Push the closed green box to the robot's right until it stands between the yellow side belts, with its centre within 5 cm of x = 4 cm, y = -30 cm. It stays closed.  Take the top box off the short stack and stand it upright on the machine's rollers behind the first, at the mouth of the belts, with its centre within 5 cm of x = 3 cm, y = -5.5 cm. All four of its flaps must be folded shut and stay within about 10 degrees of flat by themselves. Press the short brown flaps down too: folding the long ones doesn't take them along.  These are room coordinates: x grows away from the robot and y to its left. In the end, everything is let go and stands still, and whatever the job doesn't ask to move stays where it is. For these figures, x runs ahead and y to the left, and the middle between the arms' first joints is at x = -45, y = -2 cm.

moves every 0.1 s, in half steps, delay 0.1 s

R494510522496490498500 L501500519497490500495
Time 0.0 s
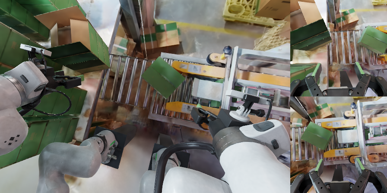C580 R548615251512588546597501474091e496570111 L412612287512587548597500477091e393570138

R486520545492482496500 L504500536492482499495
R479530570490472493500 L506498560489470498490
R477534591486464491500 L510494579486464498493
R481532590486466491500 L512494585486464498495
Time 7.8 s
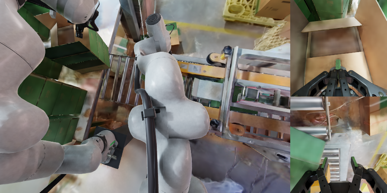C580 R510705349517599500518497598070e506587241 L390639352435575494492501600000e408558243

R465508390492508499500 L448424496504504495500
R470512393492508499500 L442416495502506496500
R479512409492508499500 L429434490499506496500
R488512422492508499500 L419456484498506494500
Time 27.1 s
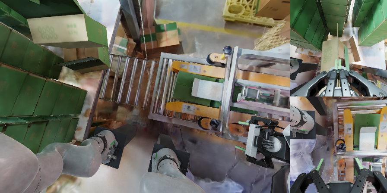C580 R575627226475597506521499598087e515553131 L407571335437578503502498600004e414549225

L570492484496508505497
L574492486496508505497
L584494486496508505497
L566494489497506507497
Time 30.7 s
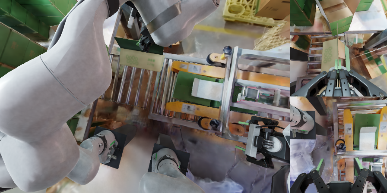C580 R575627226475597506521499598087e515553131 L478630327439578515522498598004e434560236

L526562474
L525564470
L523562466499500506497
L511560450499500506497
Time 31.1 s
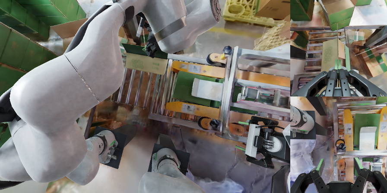C580 R575627226475597506521499598087e515553131 L484640326439578515522498597004e437562239

L498554435499500506497
L484548416499500506497
L474540403499498506497
L463536391499498506497
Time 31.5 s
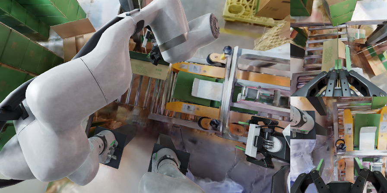C580 R575627226475597506521499598087e515553131 L487649320439578516523498597004e438563238

L459544382
L459546392496498505497
L461558390496498505497
L463568391
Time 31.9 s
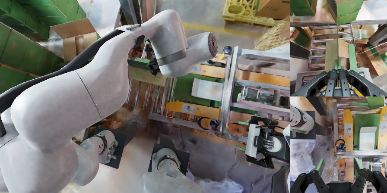C580 R575627226475597506521499598087e515553131 L485651308438577517524498597004e436558232

L465568400
L470578401
L474586403
L479582416
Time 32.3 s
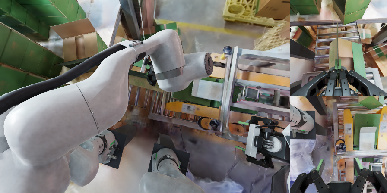C580 R575627226475597506521499598087e515553131 L483657296437576516524499597004e434555227

L492588420
L505590425
L509580437
L521574443
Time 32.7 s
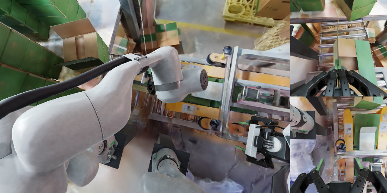C580 R575627226475597506521499598087e515553131 L482666287437576516523499597004e434554225

L524566448
L528560453
L525552460
L520544463
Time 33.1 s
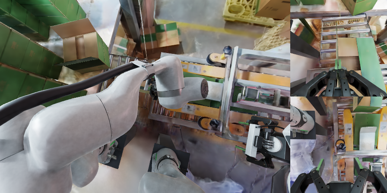C580 R575627226475597506521499598087e515553131 L486672281438577516523498597004e437555226

L516536471
L511530475e526512499
L511528477e525512497
L509526479
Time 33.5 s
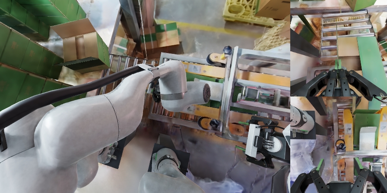C580 R575627226475597506521499598087e515553131 L489676278438577517524498597004e439557227

L509526479
L506526478497496502497
L503524480497496502497
L497522482497494502497
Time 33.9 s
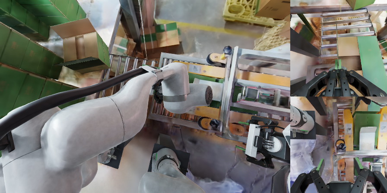C580 R575627226475597506521499598087e515553131 L491677277438577517525498597004e441558226

L496520484497494502497
L494518485497496502497
L494518485497496502497
L494518485497496502497
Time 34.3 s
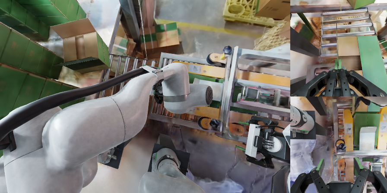C580 R575627226475597506521499598087e515553131 L491677277439577517524498597004e441558227

L492516486497496502497
L493510487
L493508490
L493508490
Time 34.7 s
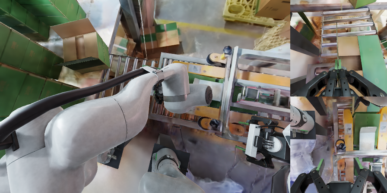C580 R575627226475597506521499598087e515553131 L491678277439577516523498597004e442558227

L493508490
L493508490
L493508490
L493508490
L493508490
L494508492
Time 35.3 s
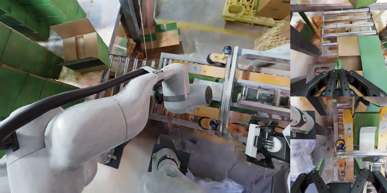C580 R575627226475597506521499598087e515553131 L491678276438577516523498597004e442558227

L494508492
L495508494
L494508495
L495508496
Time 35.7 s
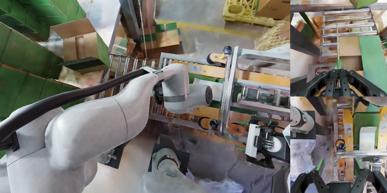C580 R575627226475597506521499598087e515553131 L491678276438577515522499598004e442558226

L495508496
L496508498
L496508498
L496508498
L496508498
L496508498
L496508498
L496508498
L496508498500500503533
L496508498500500503533
L496506501500502503530
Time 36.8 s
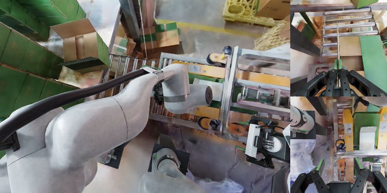C580 R575627226475597506521499598087e515553131 L491679275438577514522500598011e442558227

L499496508501502502520
L502484513504502499510
L505480514
L502480513
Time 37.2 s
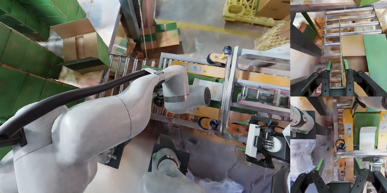C580 R575627226475597506521499598087e515553131 L490682274437576513521501598037e443559228

L501482512
L499488508
L498494504
hold
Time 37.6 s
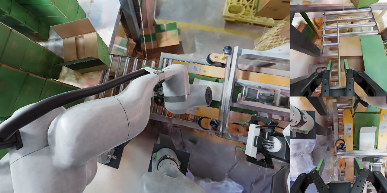C580 R575627226475597506521499598087e515553131 L491679275437576515522499598037e443559227

hold
hold
L504502526498500501506
L510500555497500500506
L517502582497500500512
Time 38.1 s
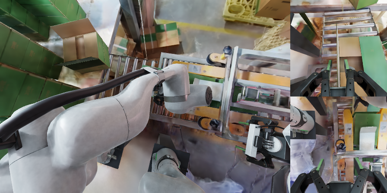C580 R575627226475597506521499598087e515553131 L491679277437576516522498598041e443559227

L523510597496500501508
L526516587494502502505
L528538581493502500504
L532554578493502500505e548560547
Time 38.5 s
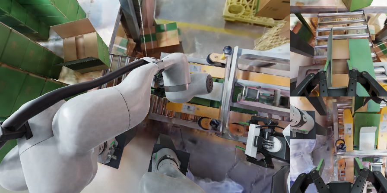C580 R575627226475597506521499598087e515553131 L492678289437576517521497598051e444562231

L526550560493502500500e545552534
L523564542494502502500
L525576524494504499500
L525578514496504498500
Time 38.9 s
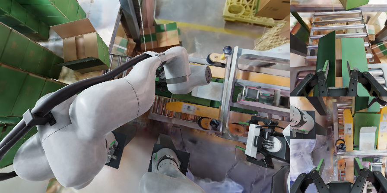C580 R575627226475597506521499598087e515553131 L493683297436575515520498598055e448568236

L523576511498504497500
L521556512
L518538512
L520500510
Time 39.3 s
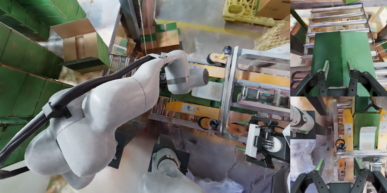C580 R575627226475597506521499598087e515553131 L493692297435575514522500598055e451572238

L521472509
L523434508501502494510
L518402502499502496510e488464462
L515376497496502498517e481456457
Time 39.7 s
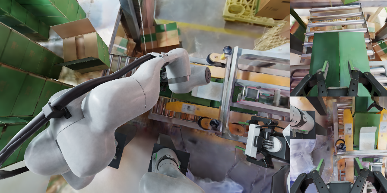C580 R575627226475597506521499598087e515553131 L495688299437576516522498598062e451571237

L513366491494502499510
L512370489493502497518
L509378489493500497510
L507404490492500499513
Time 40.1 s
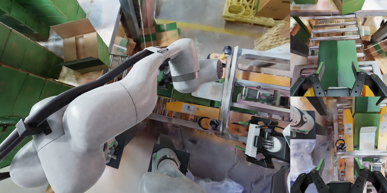C580 R575627226475597506521499598087e515553131 L497667299437575517522496597083e448564231

L507426490492500499500
L507462490492502499500
L506486491492502499500
L506502491492502499500
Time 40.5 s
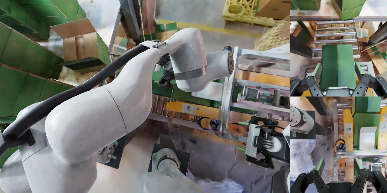C580 R575627226475597506521499598087e515553131 L497655298437575518522496597091e445561228

L506506491492502499500
L505506494492502499500
L505506494492502499500
L504506495492500499500
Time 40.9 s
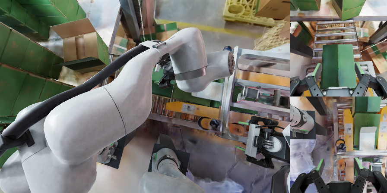C580 R575627226475597506521499598087e515553131 L498655298437576517522497597091e445561228

L505504496
L506502501
L504502502
L504502502
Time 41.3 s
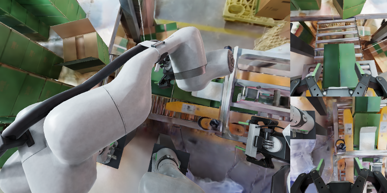C580 R575627226475597506521499598087e515553131 L498655297437577515522500597091e445561228

L503504500
L501504502
hold
hold
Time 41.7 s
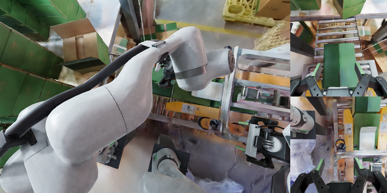C580 R575627226475597506521499598087e515553131 L498656297437576515522500597091e446561228

hold
hold
hold
hold
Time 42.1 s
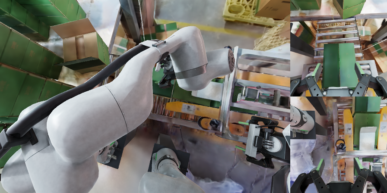C580 R575627226475597506521499598087e515553131 L498656298437576514522500597091e446562229

hold
hold
hold
hold
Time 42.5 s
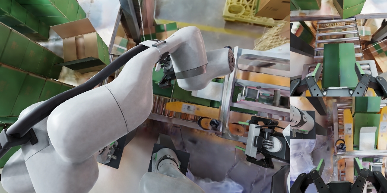C580 R575627226475597506521499598087e515553131 L498656298437576514522500597091e446562229

hold
hold
hold
hold
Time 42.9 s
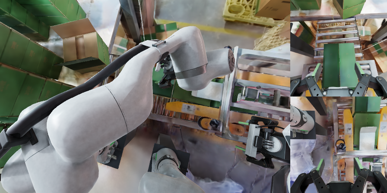C580 R575627226475597506521499598087e515553131 L498656298437576514522500597091e446562229

done
